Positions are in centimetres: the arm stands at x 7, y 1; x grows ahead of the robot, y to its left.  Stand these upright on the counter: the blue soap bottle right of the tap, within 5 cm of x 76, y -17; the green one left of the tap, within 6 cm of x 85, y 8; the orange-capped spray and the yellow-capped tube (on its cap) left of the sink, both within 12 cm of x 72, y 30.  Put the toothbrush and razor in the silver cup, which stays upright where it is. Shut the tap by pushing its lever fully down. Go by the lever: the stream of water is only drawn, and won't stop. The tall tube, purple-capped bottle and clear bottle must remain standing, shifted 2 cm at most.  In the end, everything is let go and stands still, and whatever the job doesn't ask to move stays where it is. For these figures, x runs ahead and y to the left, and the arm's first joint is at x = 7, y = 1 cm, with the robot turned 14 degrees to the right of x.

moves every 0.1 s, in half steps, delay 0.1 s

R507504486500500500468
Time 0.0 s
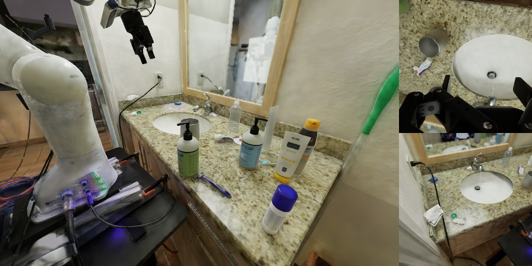C526 R443500416528596497436521574088e370443310

R516510474501500502468
R534520445501500504470
R550526420501500504480
R569536386503500507489
R580542367505500507500
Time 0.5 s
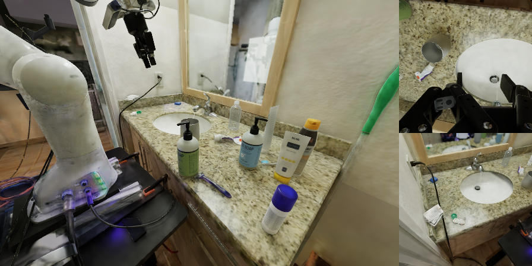C526 R447504410525597496437519575057e370444308

R588548353506500509500
R588552349508500510500
R588554349509498512500
R587554351507498512500
R588554353507498512500
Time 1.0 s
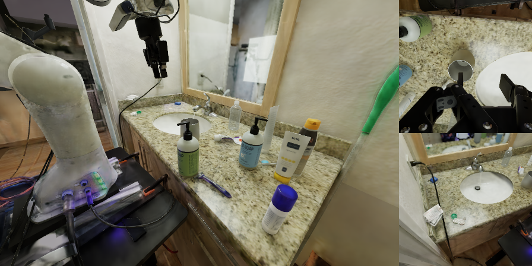C526 R463513383515599498437511577056e366449302

R589554355507498512500
R589554357504498511500
R591554361504498511500
R582548377502498510500
R575542391501498508500
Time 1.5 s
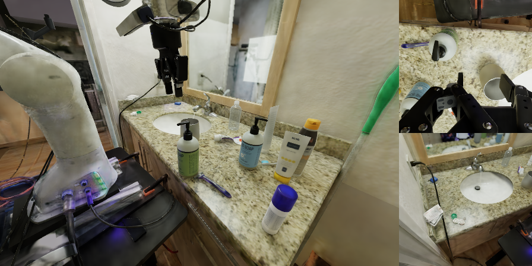C526 R478523356506600503437502578056e365449304

R563526415
R551516434
R537506457
R526500473
R520496481
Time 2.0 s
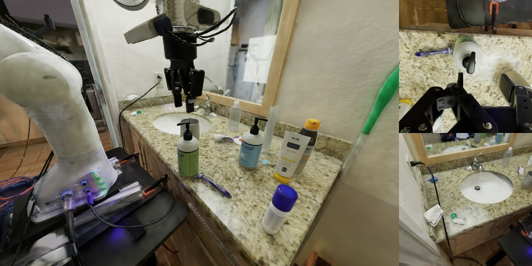C526 R486529344502600504437498578056e371444307

R517494484
R513496489
R508498493
R503500497
hold
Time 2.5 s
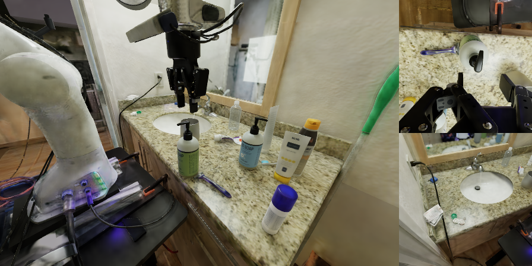C526 R488528342503600503436500577056e372443308

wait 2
R500516500
R500532500
R498556501
R494574502
R493584505
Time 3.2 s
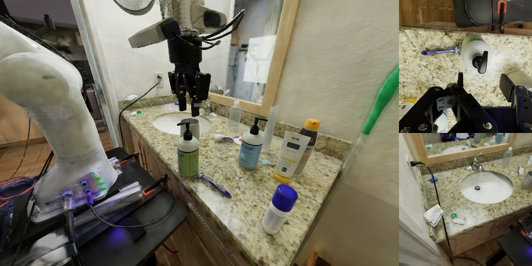C526 R489532342503600503437500577056e373442308

R493586505
R493574505
R493560503
R493538503
R493522503
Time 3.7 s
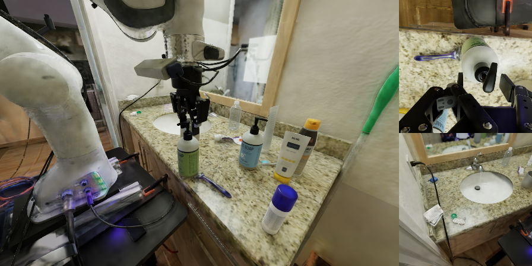C526 R489545342503600502436500577056e378439310

R493512503
R493506503
R493506503500502500460
R494504502500502500460
R497500503500500500460e497506488
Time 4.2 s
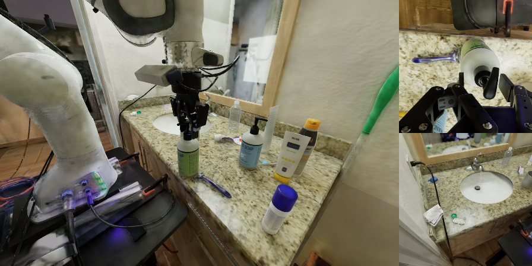C526 R489547342502600502436500577049e379439311

R499498503500502500460e499506486
R499498503500502500465
R499498507502502499474
R499484507500500500474
R498470505500500500474
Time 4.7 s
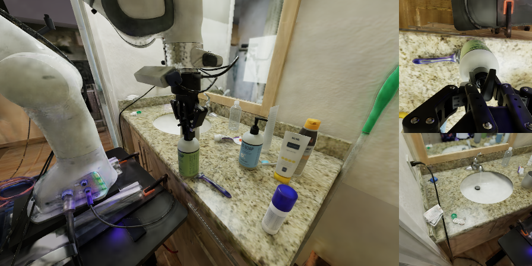C526 R488547342503600502436500577026e378439310

R499444503
R497422499
R501416497
R503422501
R500444504
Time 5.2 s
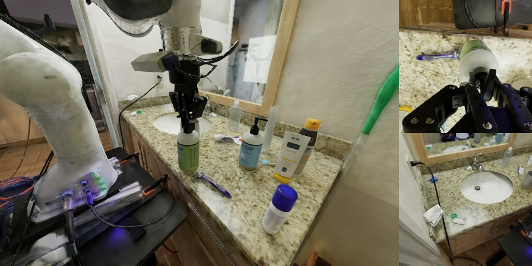C526 R488540342504600502436501577026e375442307

R497462508
R497474510
R497480510502502506490
R497480510502502506490
R497480510502502506490
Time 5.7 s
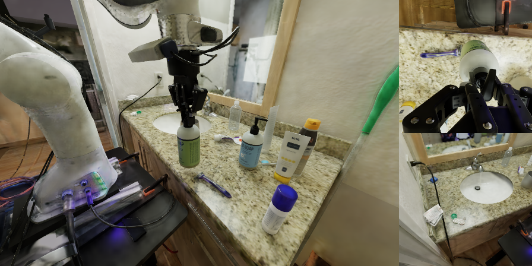C526 R488536341505600502436502577026e373444306

R500482506
R501488504
R503494501
hold
R501504497
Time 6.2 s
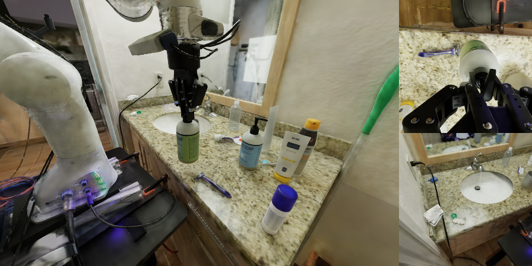C526 R488534343503600503437500578026e373443306

R501504497
hold
hold
hold
hold
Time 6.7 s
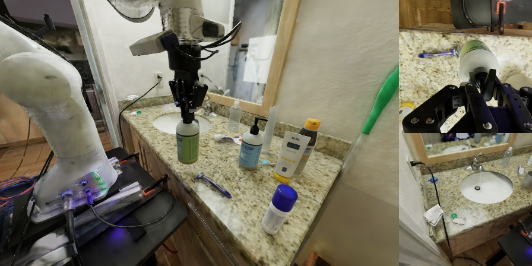C526 R488534342502600502437500578026e374443307

hold
R500488511
R500474522
R500448548
R497426568
R495404597498506501490
R495390616498510501490
R493394639498512501490
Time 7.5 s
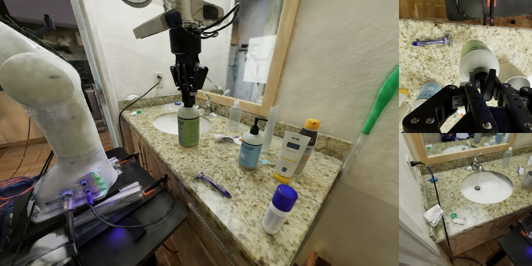C526 R488523354503600503436499577026e376441307

R495406649498514501490
R496434659496514501490
R499458664494516502490
R499480670493518505490
R502492673493518505490
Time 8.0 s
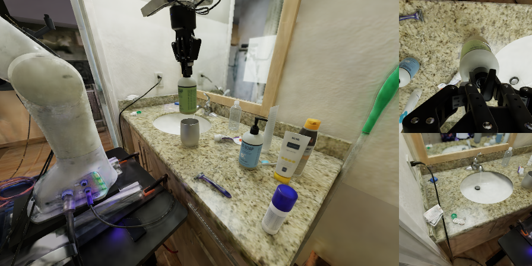C526 R485507384504600505440499580026e384437312

R508500676495520504490
R511506679496520501490
R514510682497520499490
R515512683499520498490
R515514683499520498490
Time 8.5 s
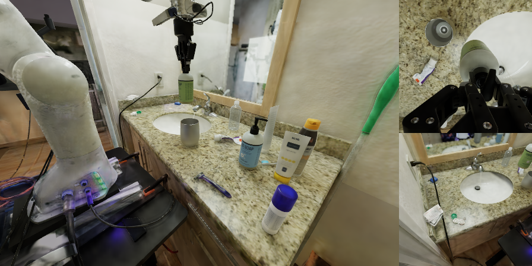C526 R482506417502600502445499584026e398429329

R516514685500522500490
R518516685500522500490
R518518686500522500490
R519520688499520498490
R520524690499520498490
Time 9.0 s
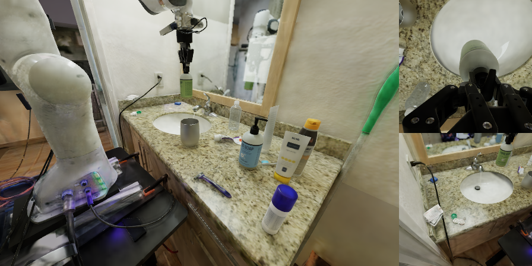C526 R479508451502600502452499588026e411429350

R522530689499520498490
R525536688497520499490
R531548681495520498490
R535558675494520496490
R545576667493518494490
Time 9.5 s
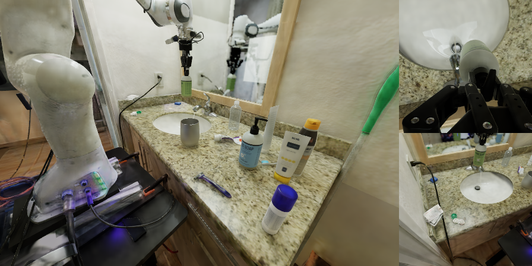C526 R477514486500600504459496591026e424438375

R550590663493518494490
R555602644493516494490
R559610627495514493490
R559604593494514491490
R554592565494512491490
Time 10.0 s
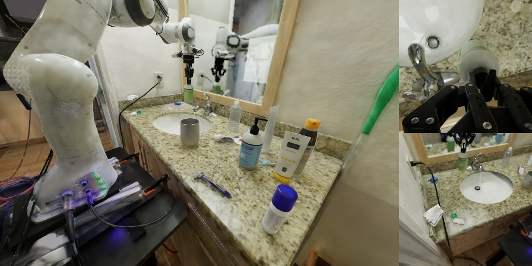C526 R479532513499600503464497593026e433460399

R546574535496510491490
R541558516496510489490
R535540501496508489490
R532526498497508488490
R531514496497508488490
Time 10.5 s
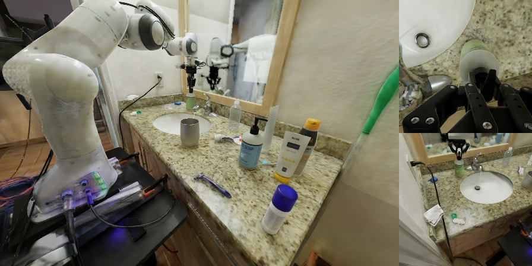C526 R482546520498600502466498594026e437474408

R531506496499508487490
R531504496499508487490
R531504496499508487490
R530504494497508488490
R530504494497506488490
